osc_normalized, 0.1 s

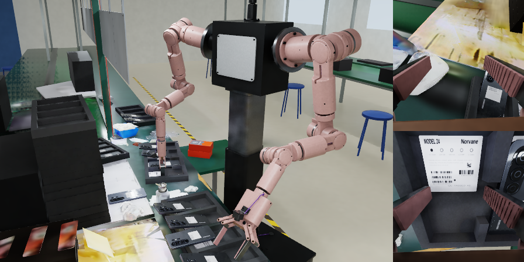R 234 -359 20, 0 0 -100, -51 -86 0, 80. L 570 447 192, 74 1 -68, -1 -100 -2, 81. Base. Camera 1145 1008 849, -60 -72 -34, -77 64 0

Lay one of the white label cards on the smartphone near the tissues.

[0.000, 0.000, 0.000, 0.000, 0.000, 0.000, -1.00, 0.000, 0.000, 0.000, 0.000, 0.000, 0.000, -0.99, 0.000, 0.000, 0.000]
